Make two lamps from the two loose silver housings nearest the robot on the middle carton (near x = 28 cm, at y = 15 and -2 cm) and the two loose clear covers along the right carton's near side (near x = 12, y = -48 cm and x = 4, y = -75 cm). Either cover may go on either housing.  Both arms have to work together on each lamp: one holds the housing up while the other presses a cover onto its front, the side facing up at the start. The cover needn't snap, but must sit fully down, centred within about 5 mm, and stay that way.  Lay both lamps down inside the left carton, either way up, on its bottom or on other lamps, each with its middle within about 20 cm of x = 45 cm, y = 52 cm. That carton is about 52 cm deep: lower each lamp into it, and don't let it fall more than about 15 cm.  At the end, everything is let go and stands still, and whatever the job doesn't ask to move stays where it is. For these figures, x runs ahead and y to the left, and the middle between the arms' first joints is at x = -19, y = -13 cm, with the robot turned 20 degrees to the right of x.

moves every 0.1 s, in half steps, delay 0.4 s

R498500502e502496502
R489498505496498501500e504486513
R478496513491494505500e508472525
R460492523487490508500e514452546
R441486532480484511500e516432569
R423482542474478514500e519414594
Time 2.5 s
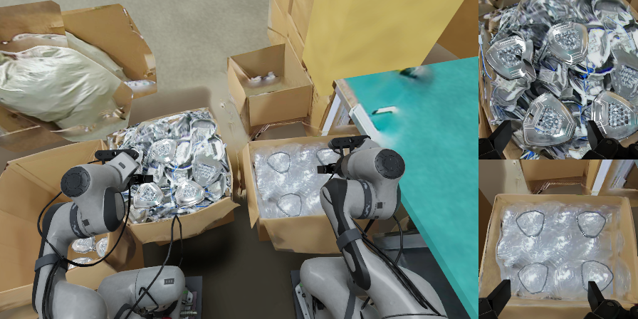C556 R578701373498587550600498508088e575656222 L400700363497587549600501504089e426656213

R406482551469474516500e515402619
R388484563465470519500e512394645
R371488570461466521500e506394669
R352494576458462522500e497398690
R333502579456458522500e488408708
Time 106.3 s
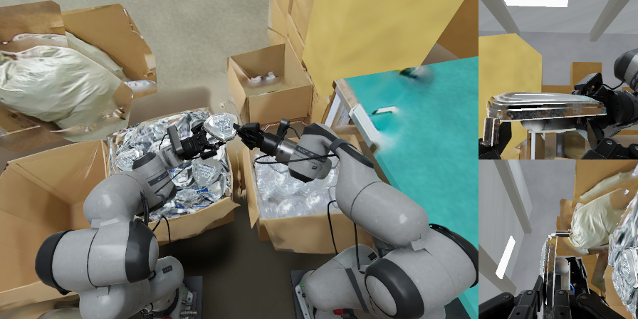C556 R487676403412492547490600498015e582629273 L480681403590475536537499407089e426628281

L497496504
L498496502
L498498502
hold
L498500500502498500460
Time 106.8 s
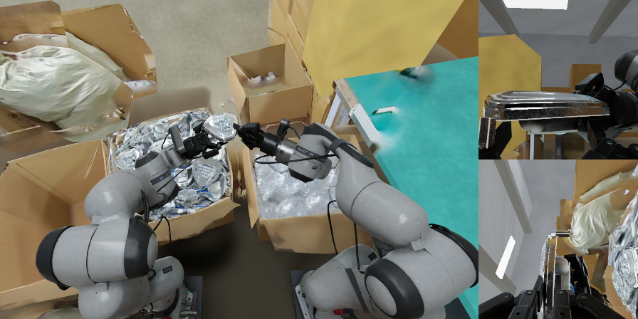C556 R487676403412492547490600498015e582629273 L480680404590474536537499407089e426629282

L498500500500500500460
L498500500500500500460
L500498498500500500460
L498498498500500500460
L498498498500500500460
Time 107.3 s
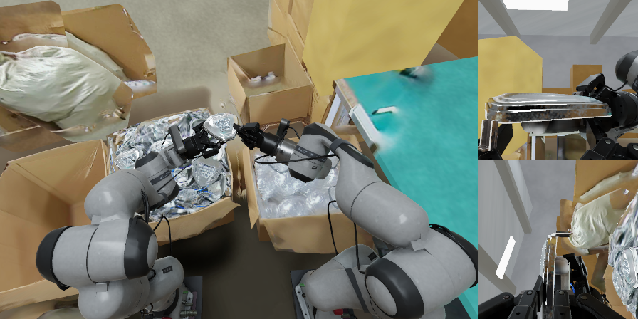C556 R487675403412492547490600498015e582629273 L480680404589474536537499407072e426629282

L498498498500500500460
hold
hold
hold
hold
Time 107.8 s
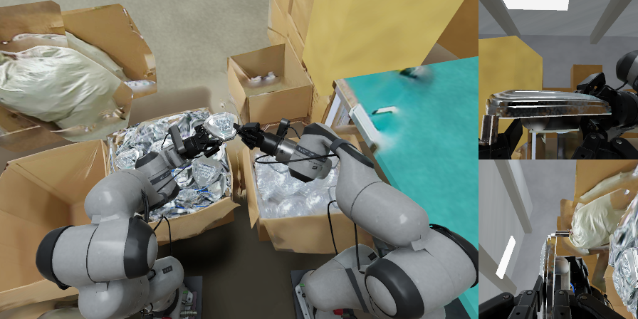C556 R487675403412492547490600498015e582629273 L480680404589474536537499407068e426629282

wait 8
R518504488498500498540
R535506479498500498540
R561508466498498498540
R587504460500500500540
R589496460499500504540
R587506460501488504540
R581520459504474501535
R564520473502474500526
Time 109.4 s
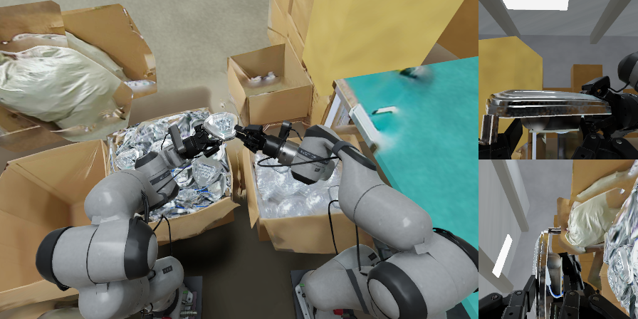C556 R492679400412495546494600498043e584630270 L480680404589474536538500407068e426628282

R554534488502468498517
R541544498503460496508
R538558505503452494500
R540568520503450490500
R540576530504448488500
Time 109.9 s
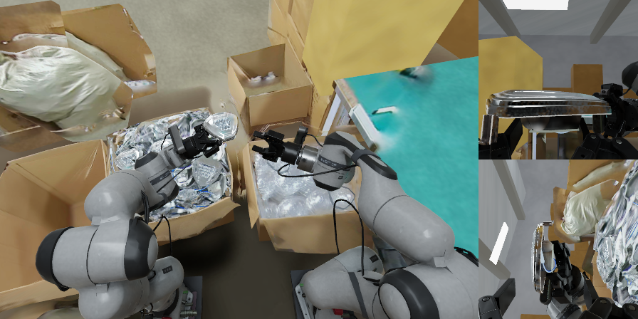C556 R505683393407496535496600499088e587631268 L480680404589474536538500407068e426628282

R540580534506446487500
R540582534508446487500
R540586532510444485500
R542586530510444487500
R542584528510442487500
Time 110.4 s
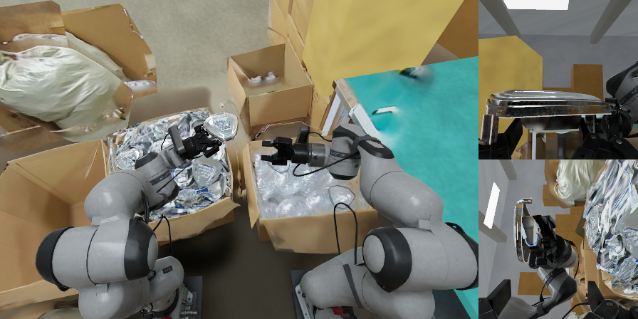C556 R512695388400501501501600499088e581630289 L480680404589474536538499407068e426628282

R545584527510442487500
R547584525512442488500
R549582523512442490500
R550578521512440490500
R553576522511440492500 L501500490500506498490
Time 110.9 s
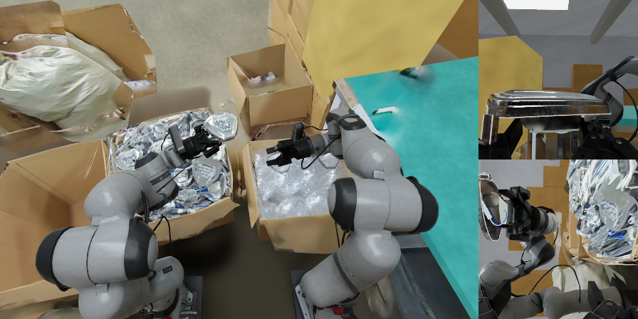C556 R519710388406510469509600504088e571636316 L480680404589474536537499407068e426628282

R555572522513440494500 L503500480500512498490
R562570521513440496500 L503502462500522498490
R566566521513438496500 L501506448500530500490
R572562520512438498500 L501506437500538500490
R576558523514438500500 L502506432500544500490
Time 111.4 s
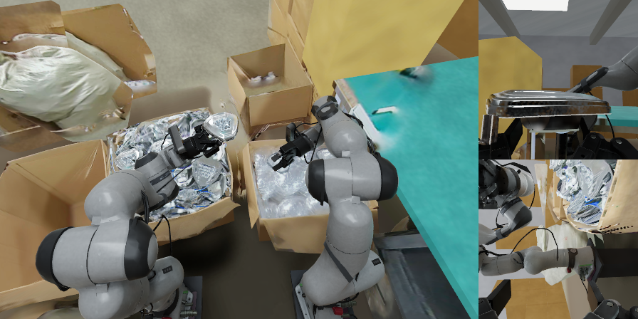C556 R527724387423519440514598512088e565648336 L480679402590472534535499406068e426629283

R582556522514440502500 L502504430500546498490
R586552522514440504500 L502504430498548498490
R590548523514440504500 L502502430498548498490
R592544523513440506500 L502502430500548498490
R594540521513442508500 L502502432500548498490
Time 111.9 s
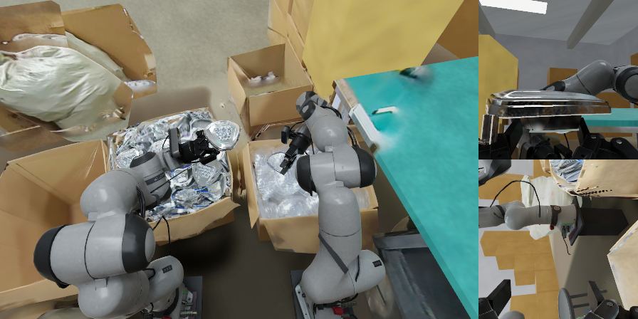C556 R539735387447526419513597522088e562660347 L481680390595471514514499401068e423629285

R594538521513442510500 L502502432500548498490
R566524520509458509500 L500502456500536500490
R566524520509460509500 L500504456500536498490
R572528520511456510500 L503504448502538498490
R558526518511464510500 L504504458502532500490
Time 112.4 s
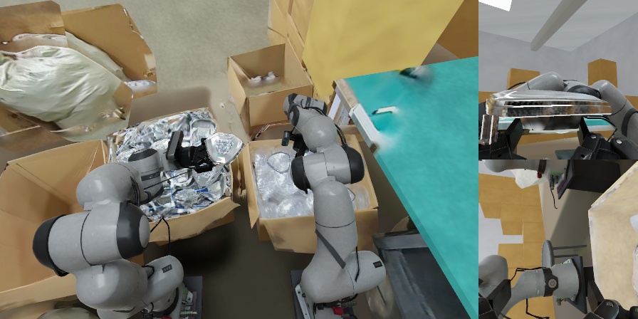C556 R558744387481533408502594533088e561669354 L482680375594468485483498401068e419630292

R560532519513460510500 L507504452502536500490
R566536516513456510500 L508504445502540498490
R553530512511464508500 L506502454502534500490
R558530506511460508500 L507504463502530498490
R564530503513456510500 L505504464504528499490
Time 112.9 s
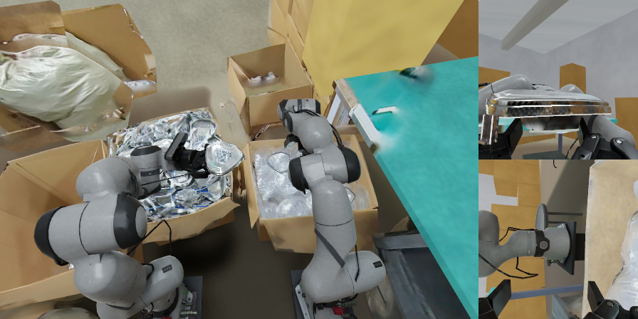C556 R571748389501537407492593537088e559671354 L481679365588466467464498407068e417631297

R552520501511462510500 L504504472504522501490
R557518498511460510500 L504504484504516501490
R563520497513456510500 L503504494504510501490
R551516497511464510500 L502504498504506501490
R555518494508460511500 L502506498504506501490
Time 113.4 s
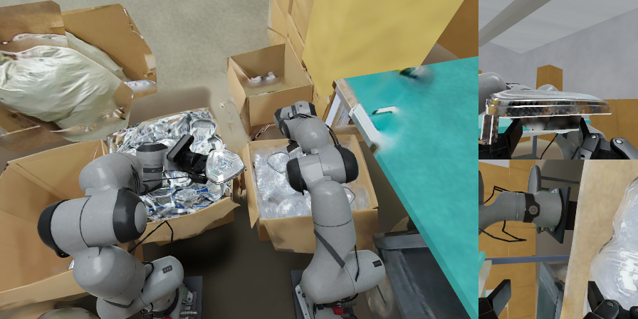C556 R584755391522541412483591538088e557669353 L482679358582465454450498413068e416632300

R563522495510456512500 L502506498504506503490
R549516495508462511500 L502504498504504501490
R556518492508460511500
R561520495510456512500
R549516495509462509500
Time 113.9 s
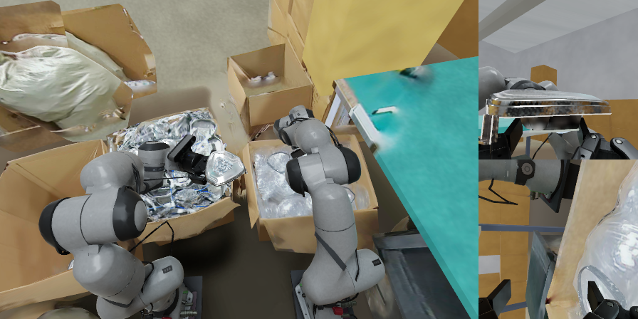C556 R597759391541546422473588538088e557663348 L482680358581466452448498415068e415633301

R553518493510460512500
R559518494510458512500
R549514497508462511500
R548512493509464509500
R543510496507468509500
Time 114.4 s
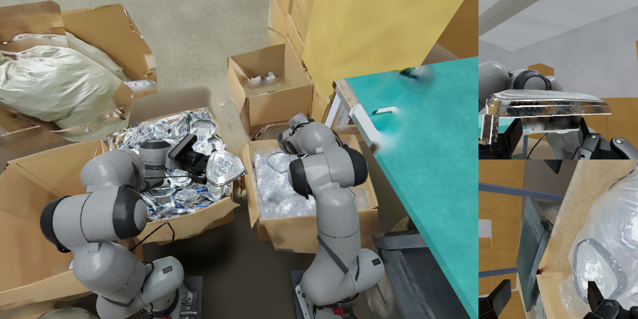C556 R609764392557551435463586535088e558656343 L482680358580466451447499415068e415633302

R543510498507470509500
R537508497507474509500
R526504500505478509500
R520502501503482508500
R516500502503484508500
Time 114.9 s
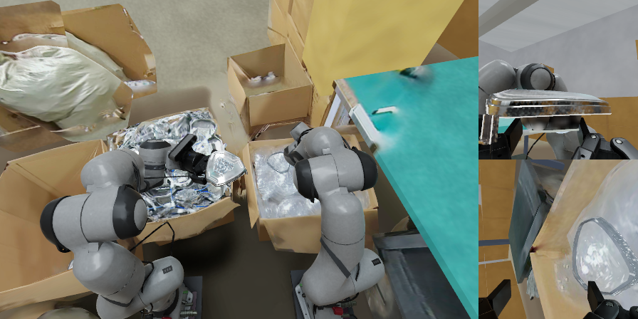C556 R618768392567554449456584531088e560651339 L482680358580466451447499415068e415633302

R518500505503484508500
R520500505503486507500
R520498503503486507500
R520498503503486507500
R514498504503490507500
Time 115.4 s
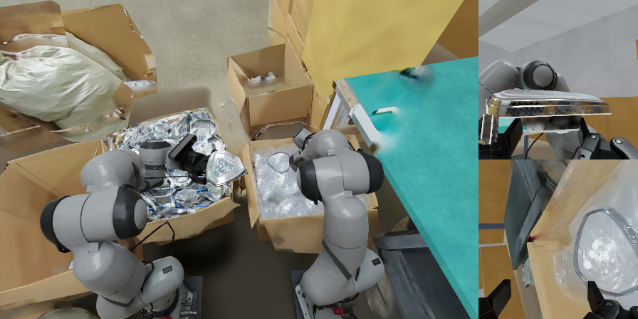C556 R622770391571556457452583528088e561648336 L482680358580466451447499415068e415633302

R508496503503492507500
R503494505503494507500
R501492506501496506500
R501492506501496506500
R501492506501498504500
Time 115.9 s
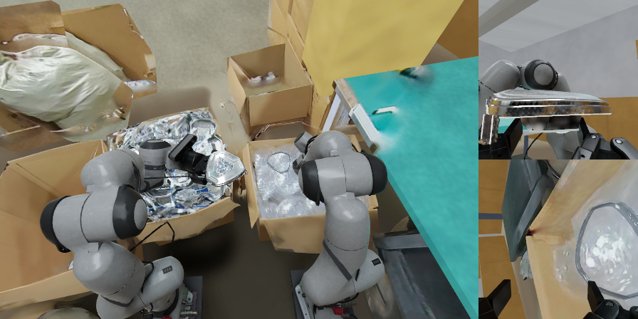C556 R625771391573556461450583526088e562646334 L482680358580466451447499415068e415633302

R501494504
R502496502
hold
hold
hold
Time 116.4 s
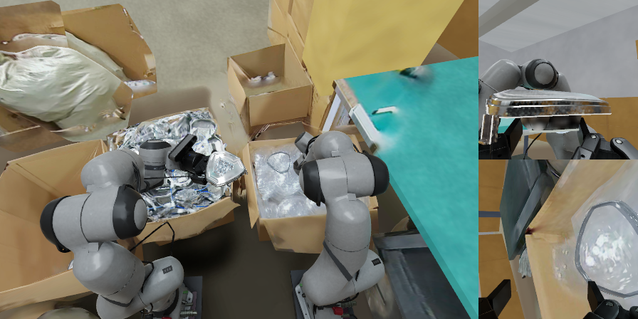C556 R625770392572558462448582526088e562646333 L482680358580466451447499415068e415633302

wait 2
R515506494
R530510486
R550518475
R565522469
R557532472
R543540480
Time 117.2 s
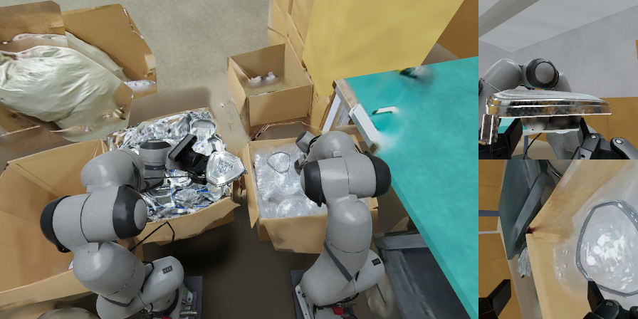C556 R627771391572559463447581526088e564645333 L482680358580466451447499415068e415633302

R523538491
R512534502
R505530505
R505530507
R495522505
